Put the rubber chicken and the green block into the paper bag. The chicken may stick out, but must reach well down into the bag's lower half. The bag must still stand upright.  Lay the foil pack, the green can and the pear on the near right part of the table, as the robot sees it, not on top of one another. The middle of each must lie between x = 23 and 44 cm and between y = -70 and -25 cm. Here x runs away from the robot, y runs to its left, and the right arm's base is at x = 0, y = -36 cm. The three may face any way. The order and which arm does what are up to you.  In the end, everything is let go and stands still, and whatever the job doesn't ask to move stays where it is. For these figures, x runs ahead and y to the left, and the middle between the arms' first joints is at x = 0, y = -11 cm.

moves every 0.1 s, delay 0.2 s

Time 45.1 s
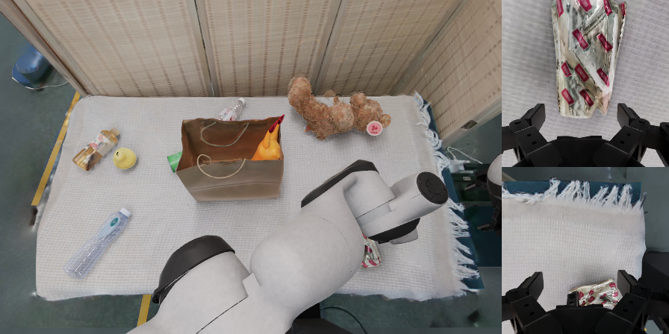C567 R632660291500600500499500400085e564556201 L584708294496600501402496480085e489597240

L393477475498483500500
L390483473498483499500
L390485473499482499500
L391484473499482498500
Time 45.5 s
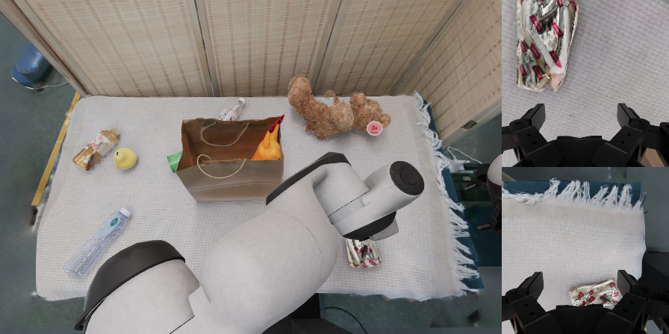C567 R632660291500600500499500400085e564556201 L561698293494600500406495467085e476580236

L392483474500482498500
L394482474500482497500
L395482475501482497500
L397483475501482497500
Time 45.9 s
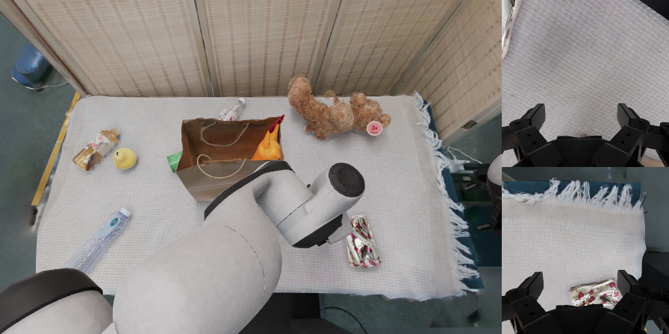C567 R632660291500600500499500400085e564556201 L533696290494600499412494453085e462567228

L398483475501482497500
L400484475501482496500
L402485475501483496500
L404485476501484496500
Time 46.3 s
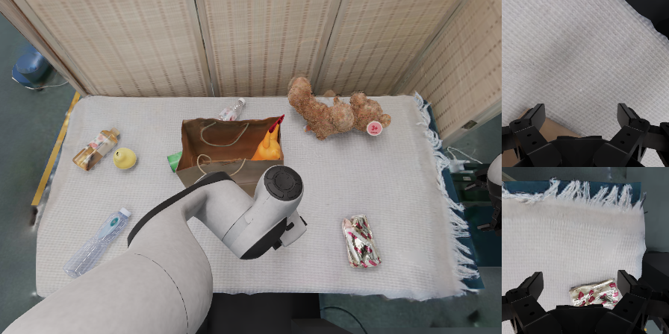C567 R632660291500600500499500400085e564556201 L504693288493600499421494439085e448559216

L405486476501484495500
L406486476501485495500
L407487476501485495500
L408488476501486496500
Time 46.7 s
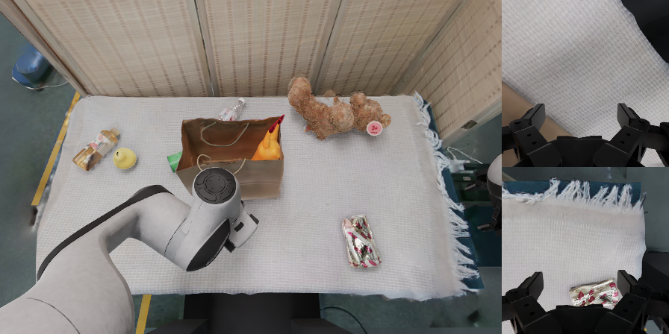C567 R632660291500600500499500400085e564556201 L476690286494600498433494426085e437556204

L408488477501486497500
L410489477501486497500
L412489482501486497500
L414490488501486497500
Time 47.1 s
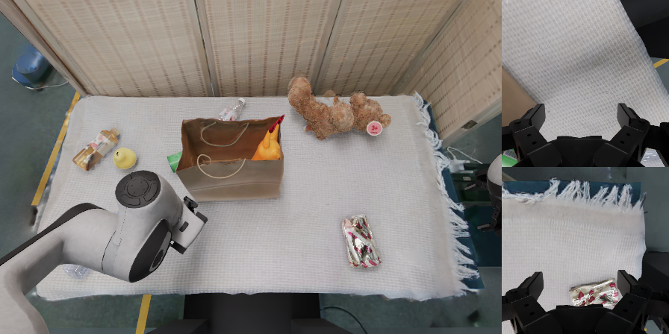C567 R632660291500600500499500400085e564556201 L447687284496600499446497416085e429556191

L420492504500487497500
L425494518500487497500
L437496540499487498500
L445499558498487499500
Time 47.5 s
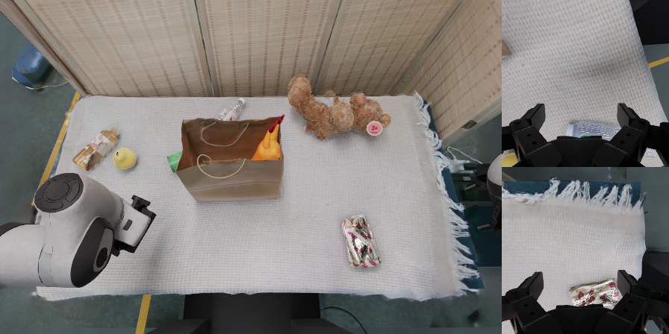C567 R632660291500600500499500400085e564556201 L420683284497600501460500408085e426556186

L457504574497487498500
L467509584496486498500
L473512590496486497500
L477513592496486497500
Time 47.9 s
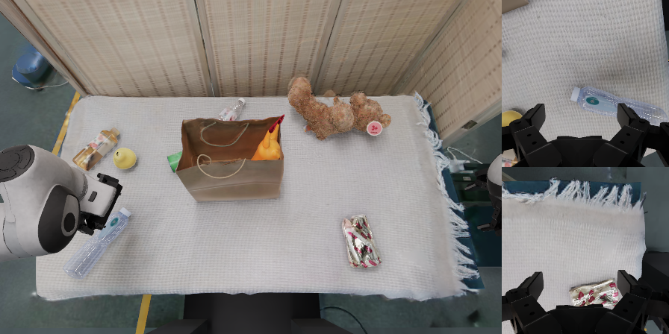C567 R632660291500600500499500400085e564556201 L403679299497600503474502403085e426556199

L478514593497485497500
L477514593497485497500
L479523587497487497500
L479532582498488497500
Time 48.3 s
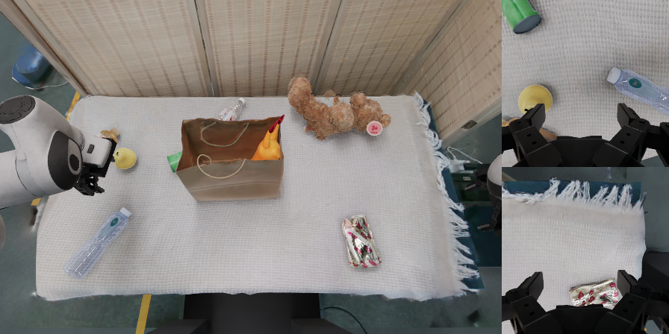C567 R632660291500600500499500400085e564556201 L396681325498600502487502401085e428561225

L484537561498492497500
L489538543498494497500
L496526524498496497500
L500511513499497497500
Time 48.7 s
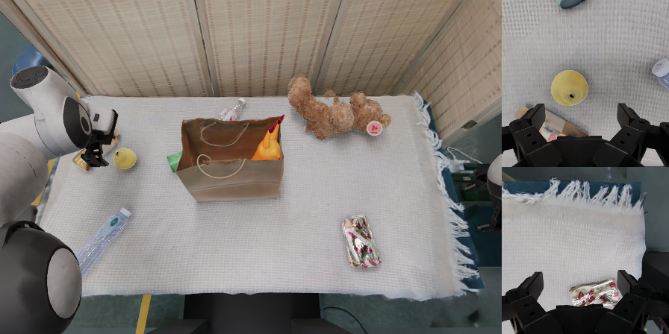C567 R632660291500600500499500400085e564556201 L390689346497600501496501400085e428572245

L502499507500497497500
L503493504501497496500
L504492502501497496500
L504494500500497496500
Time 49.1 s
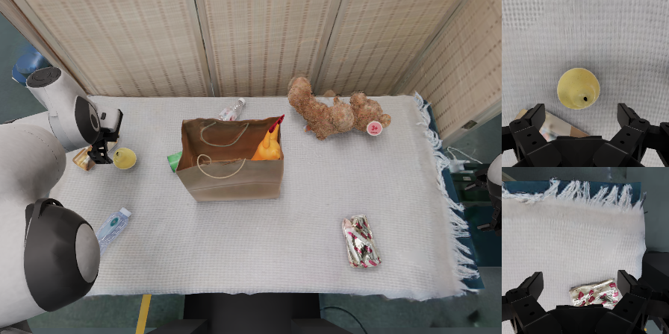C567 R632660291500600500499500400085e564556201 L388696350496600499497499400085e428577253

L503496499500498497500
L502497499
L501498498
L500498498
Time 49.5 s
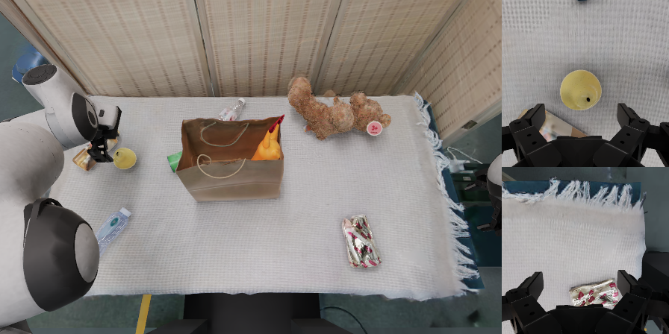C567 R632660291499600500499500400085e564556201 L389695351499600500500500400085e428577253

L500498498
L500498498
L500499498
hold
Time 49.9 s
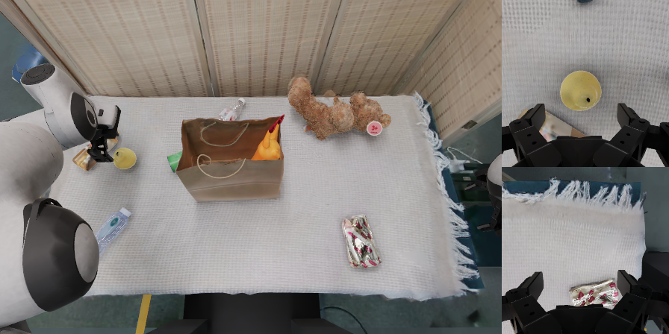C567 R632660291499600500499500400085e564556201 L389694351500600500500500400085e428577252

hold
L501501498
L501501498
L501501498
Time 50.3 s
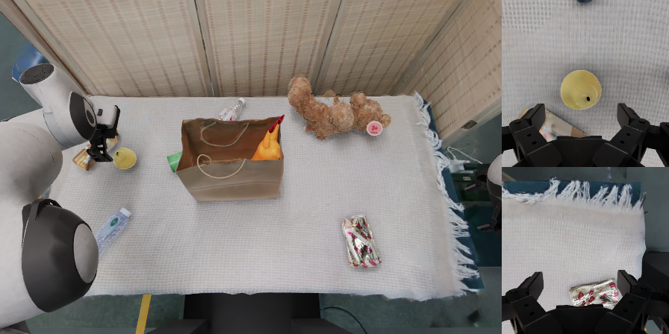C567 R632660291499600500499500400085e564556201 L389694351500600500500500400085e428577252

hold
hold
hold
hold
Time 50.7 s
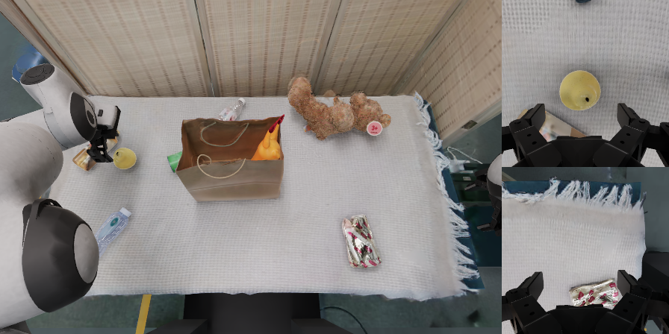C567 R632660291499600500499500400085e564556201 L389694351500600499499499400085e428577252

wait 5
L500511502
L499522503
L499539504
L499555506
L499558507
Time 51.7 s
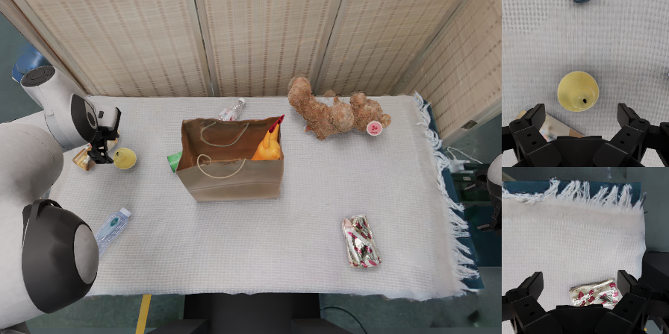C567 R632660291499600500499500400085e564556201 L389696350500600499500499400085e428578253

L499556508
L497542508
L497529509
L496516510
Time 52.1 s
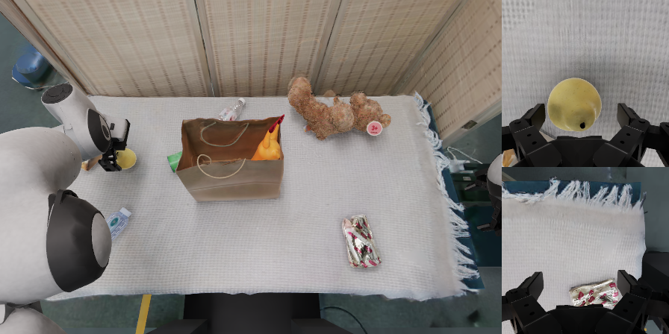C567 R632660291499600500499500400085e564556201 L390710349499600499500499400085e428583258

L497508511
L497505512
L498505512
L498505511
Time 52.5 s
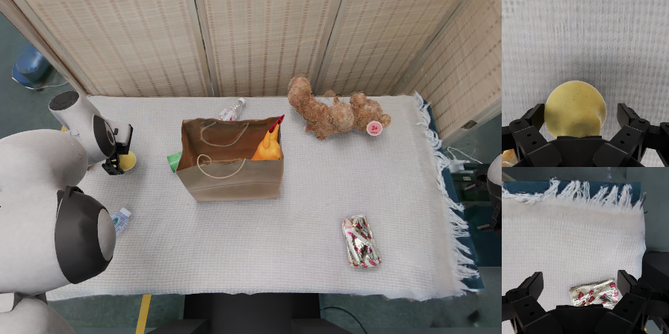C567 R632660291499600500499500400085e564556201 L390714349499600499500499400085e428585260

L498506510
L498506509
L498506506
L499504504
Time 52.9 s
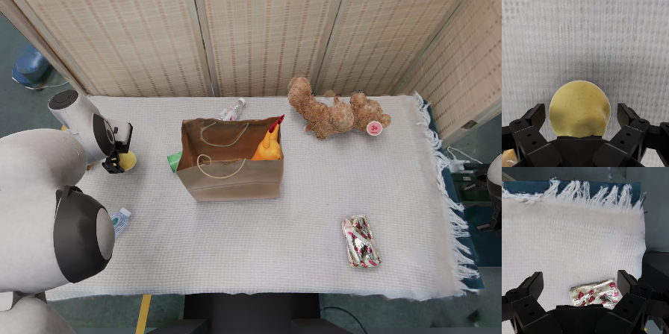C567 R632660291499600500499500400085e564556201 L389714350500600500500500400085e427586260

L500502502
hold
hold
L501498499
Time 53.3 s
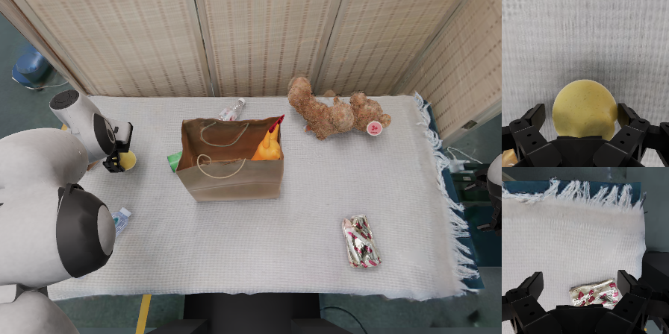C567 R632660291499600500499500400085e564556201 L389716352500600500500500400085e426587261

L501498498
L501498498
L501498498
L501498498
L501498498
L501498498
L501498498500500500460
L501498498500500500460
L501498498500500500461
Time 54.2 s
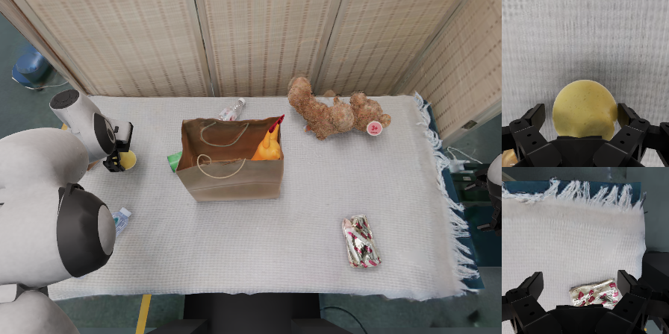C567 R632660291499600500499500400085e564556201 L389716352500600500499500400083e426587261

L501499498500500500470
L501501497499500500474
L501501497499500500474
L500500498500500500474
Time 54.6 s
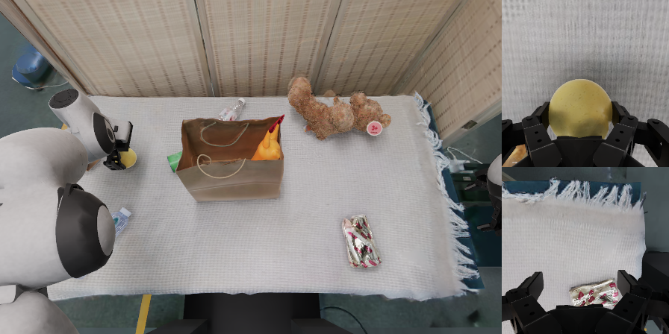C567 R632660291499600500499500400085e564556201 L389715352500600500499500400069e426587261

L500500498
L500500498
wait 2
L500489499
L500478499
L502454491
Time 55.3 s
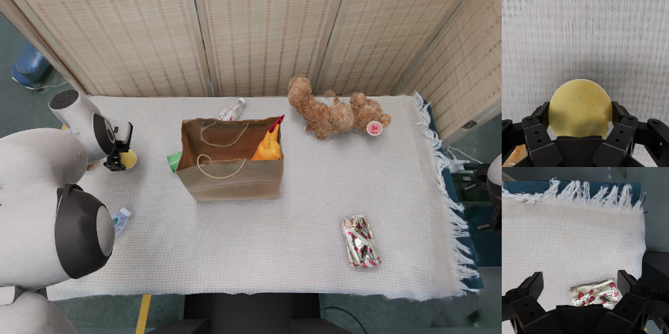C567 R632660291499600500499500400085e564556201 L389715351500600500500500400069e426586261

L504434481499501500490
L510431458499505500490
L515435438498509501490
L520455417498513501490
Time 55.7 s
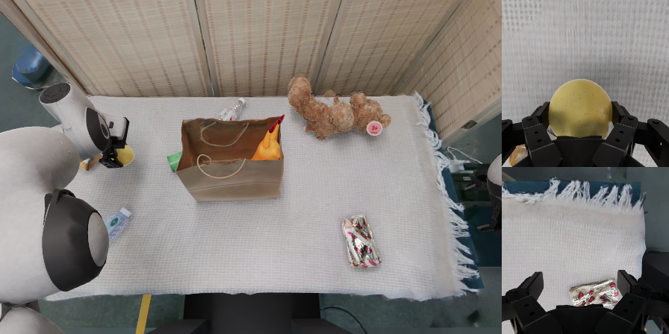C567 R632660291499600500499500400085e564556201 L390705350501600501499501400069e427581255

L525473404498516501490
L526487398499518501490
L526493398500519501490
L527495399501519501490
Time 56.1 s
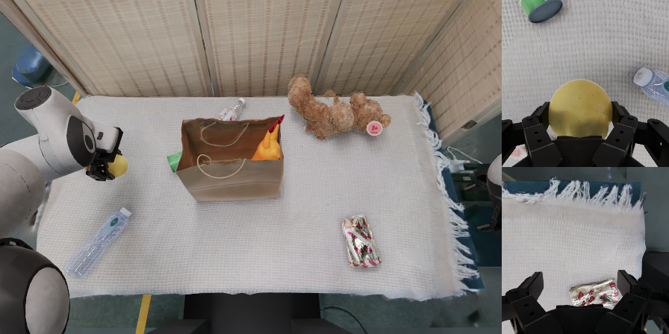C567 R632660291499600500499500400085e564556201 L395692331501600499488499401069e428566237

L528494402502519501490
L536492410503519502490
L544491417504519501490
L559490436505519501490
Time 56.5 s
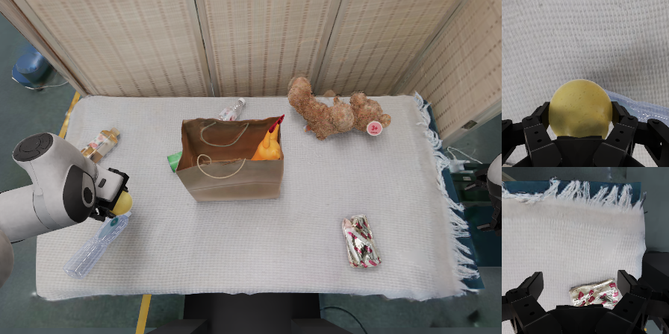C567 R632660291499600500499500400085e564556201 L404693301501600496470497405069e427558215

L572490453505519501490
L582491477505519502490
L587492494504518503490
L589493508504516503490
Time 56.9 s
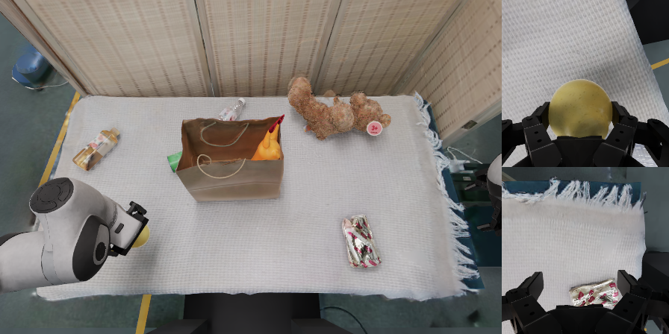C567 R632660291499600500499500400085e564556201 L422693280502600497452498412069e427556193

L591495516503515502490
L591497520502515501490
L592498524501515501490
L593500527500514501490
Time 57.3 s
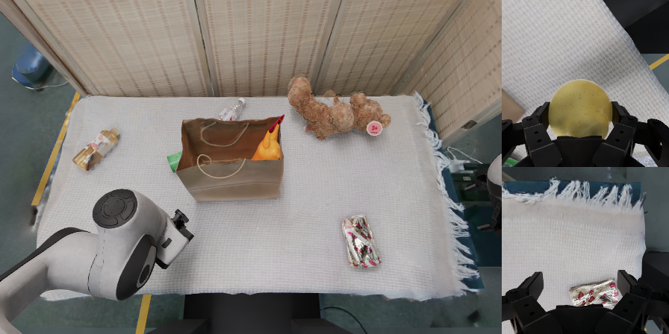C567 R632660291499600500499500400085e564556201 L449691278501600500435500424069e428556189

L596502529500514501490
L598504529499514501490
L600505529499514501490
L601506528499514501490
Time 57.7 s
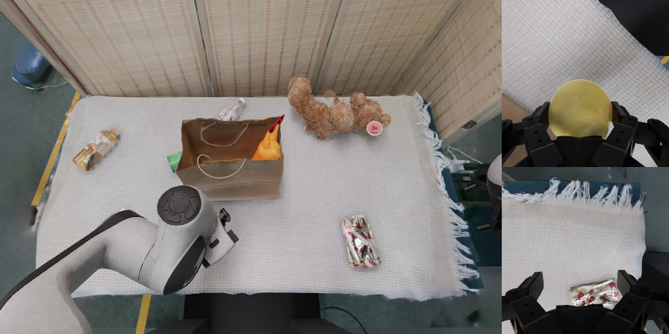C567 R632660291499600500499500400085e564556201 L475689280500600501423501437069e433555197

L602507528498514501490
L602507527498515501490
L602507527498515502490
L601509528498515502490
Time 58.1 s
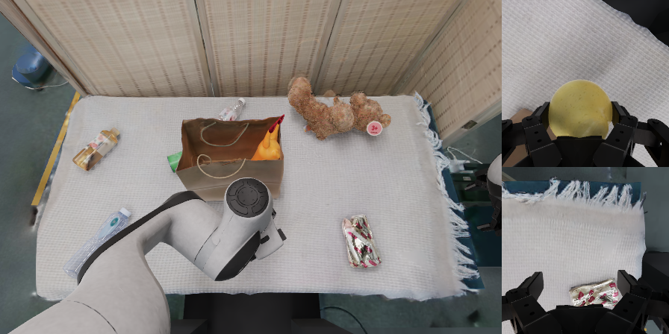C567 R632660291499600500499500400085e564556201 L502689284501600502413502451069e443557209

L601512528499515503490
L594526528499513503490
L587540528500511503490
L567554525499507503490
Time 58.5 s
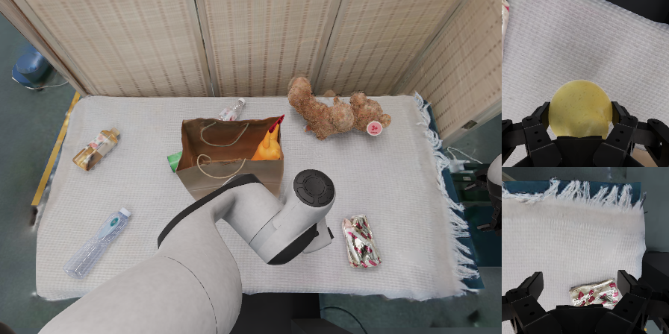C567 R632660291499600500499500400085e564556201 L530690287502600501406502467069e455563221

L550563523499503503490
L532559521
L521551521
L514536520503498500490
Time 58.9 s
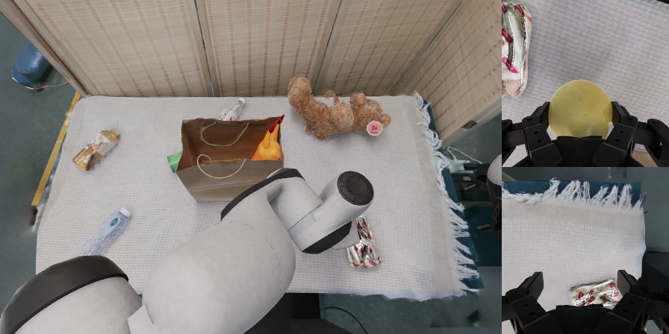C567 R632660291499600500499500400085e564556201 L548703288500600498403500476069e468573233

L511523519503498500490
L510512517504498500490
L510505516503498500490
L509502515503498500490
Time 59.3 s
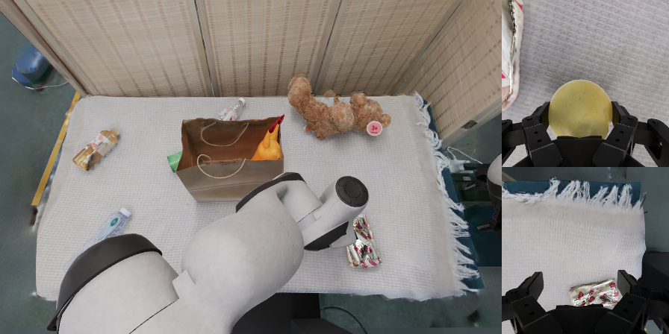C567 R632660291499600500499500400085e564556201 L550714289500600497403499477069e473579239

L509502515503498500490
L508503514503498501490
L507503514503498501490
L506503512502498501490
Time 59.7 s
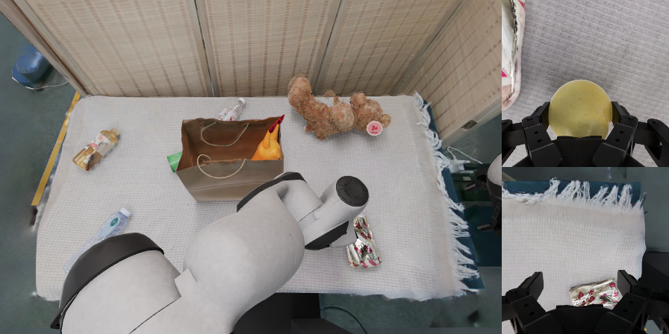C567 R632660291499600500499500400085e564556201 L550714290500600498403500477069e474580239

L505503508
L502503504
hold
hold
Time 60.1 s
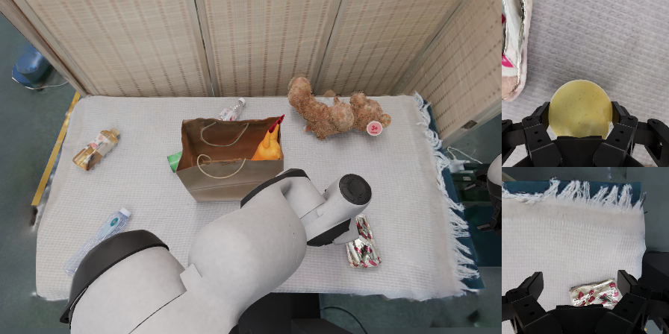C567 R632660291499600500499500400085e564556201 L552715293500600500403500475069e474582240

L498498498
L498497498
L498498499
L498498499
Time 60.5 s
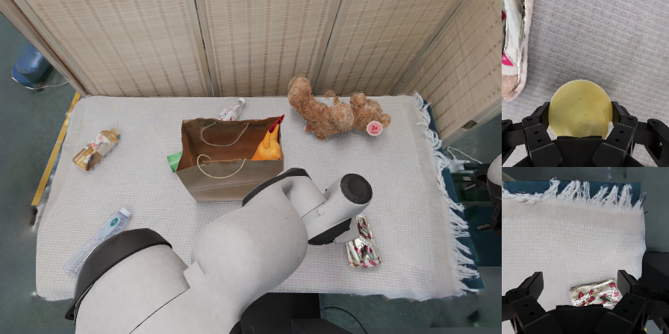C567 R632660291499600500499500400085e564556201 L553716294500600500403500475069e475583241

L498498499
L499498499
L499498499
L499498499
L499498499500500500517
L499498499500500500517
L499498499500500500517
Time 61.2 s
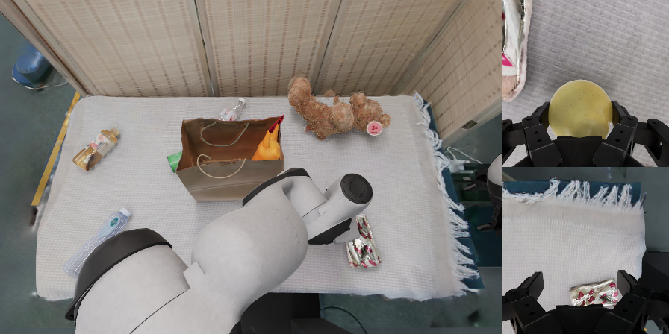C567 R632660291499600500499500400085e564556201 L552716294499600500403499475068e475583241

L499498499500500500510
L499488499
L499478498
L498454498500496498500
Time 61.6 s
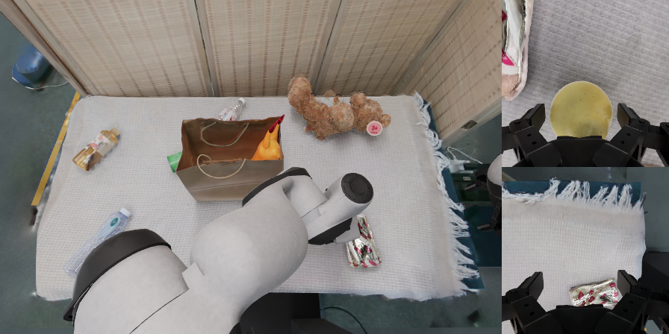C567 R632660291499600500499500400085e564556201 L552715294499600500403499475085e475582240

L497433497499492497500
L482426492497485494500
L465427488496480493500
L438447483495476492500
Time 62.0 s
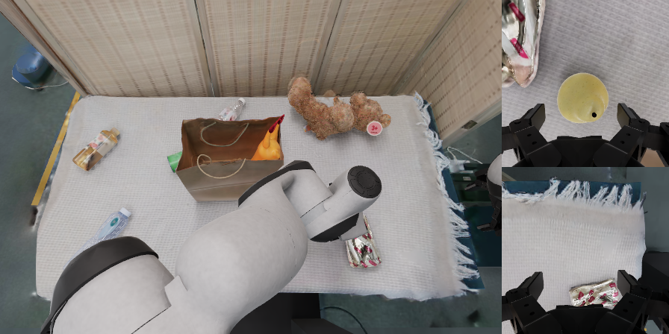C567 R632660291499600500499500400085e564556201 L553703295500600501404500471085e471577236

L418467480495475492500
L406487476495474491500
L402498475496474491500
L403503475497475490500
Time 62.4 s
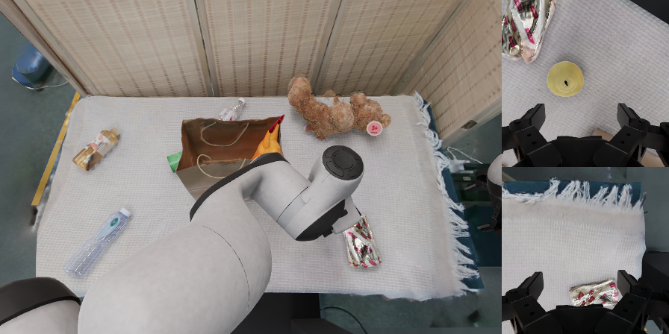C567 R632660291499600500499500400085e564556201 L538686293506600497413504450085e458565226

L403503476499475490500
L405502478500475490500
L405500480500476491500
L406499481500476491500
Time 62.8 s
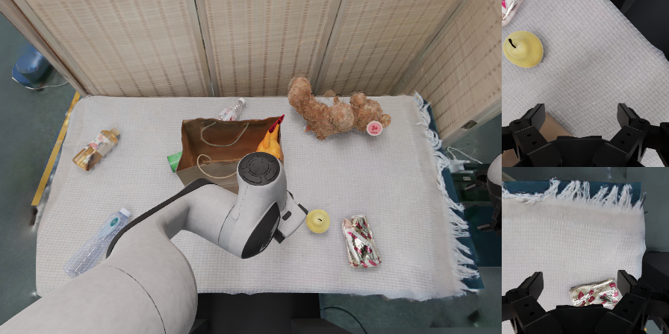C567 R632660291499600500499500400085e564556201 L510686288514599494431506428085e445558213

L407499482501476491500
L408500485501475491500
L408500486501475491500
L410501498501475491500
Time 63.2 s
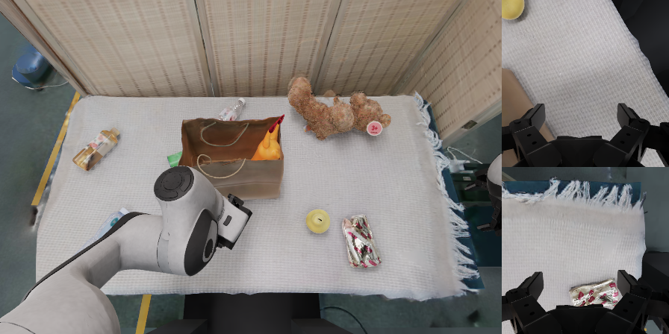C567 R632660291499600500499500400085e564556201 L482687283522597495452506412085e435555199

L413501509501476491500
L426502532500476491500
L437503550499476491500
L457505572498476492500
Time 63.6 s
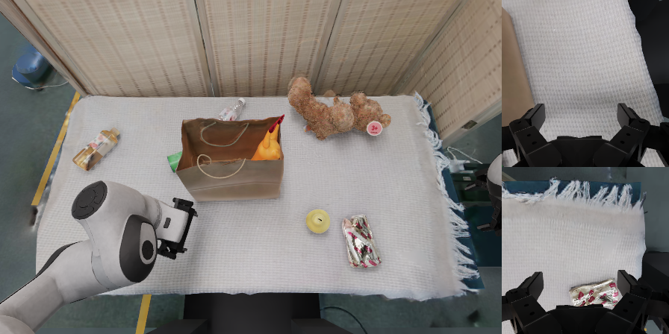C567 R632660291499600500499500400085e564556201 L455687283530595501478508403085e429556191

L470509589497477493500
L482513600496477493500
L488518605494477493500
L491523607494476493500
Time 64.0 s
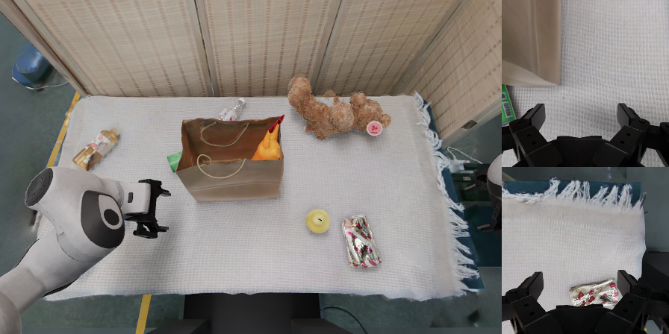C567 R632660291499600500499500400085e564556201 L441685299537592510504509401085e428556201

L491525608494476493500
L491535602495479494500
L491544595496483495500
L492548573497489496500
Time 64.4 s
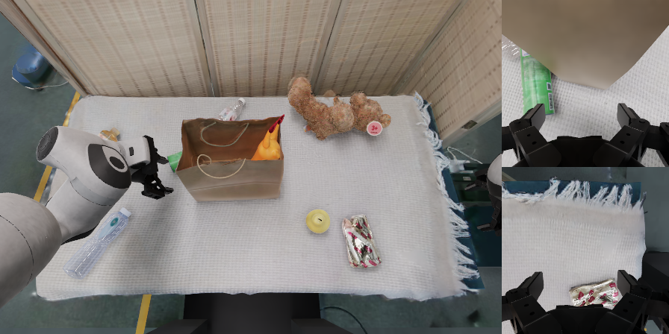C567 R632660291499600500499500400085e564556201 L439687326540590515528504404085e433560224

L495549554498493497500
L497537534499496498500
L498524522500498498500
L499512516
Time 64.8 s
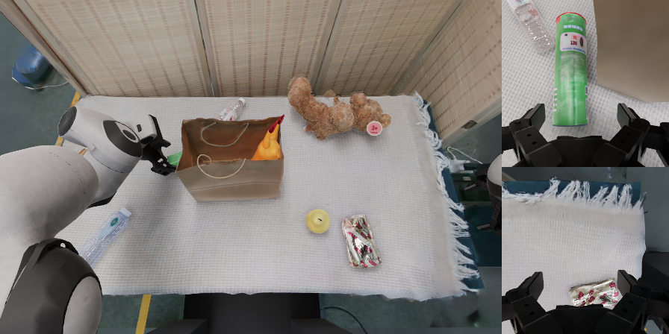C567 R632660291499600500499500400085e564556201 L438698344540590517538500407085e435570243

L499505513502498498500
L499504511502498498500
L499505509502498498500
L498506507
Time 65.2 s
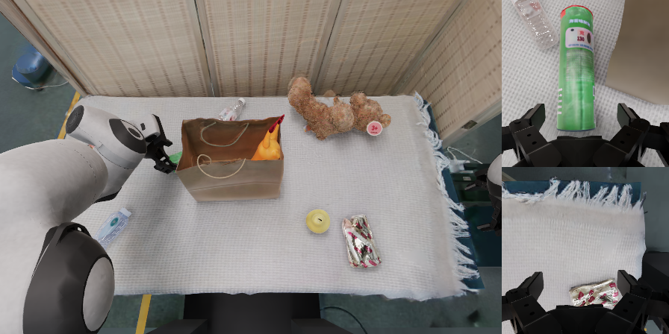C567 R632660291499600500499500400085e564556201 L438701347540590516539500408085e436573247

L498506505
L499505503
L499502502
hold
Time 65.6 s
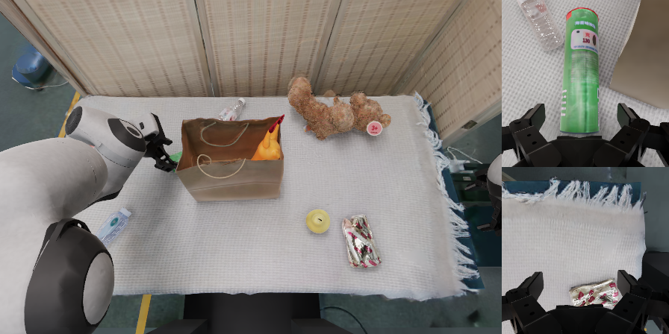C567 R632660291499600500499500400085e564556201 L437702349542589518540499409085e435574248

hold
hold
hold
hold
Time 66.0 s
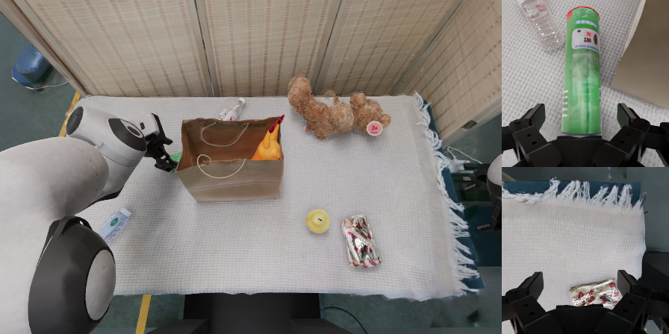C567 R632660291499600500499500400085e564556201 L437702349542589518540500408085e435574249

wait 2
L503507500
L506514501499501500500
L509527503
L510539505
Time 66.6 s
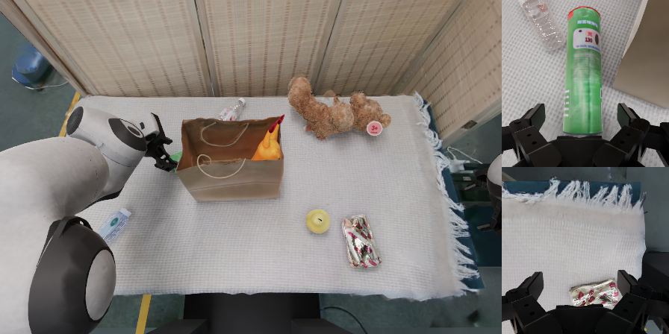C567 R632660291499600500499500400085e564556201 L437702350541589518540500408085e435575250

L509542507
L507540508
L504530509
L502521509
